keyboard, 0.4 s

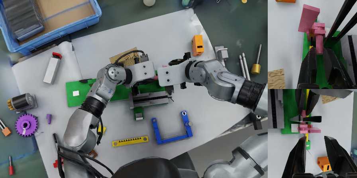R 114 713 186, -37 89 27, -15 -34 93, 29. L 60 780 175, 76 64 10, 14 -1 -99, 11. Camera 824, 0 98 18, 100 0 0

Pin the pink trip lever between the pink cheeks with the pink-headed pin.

R> d2 w1 e1 x1 L> x11
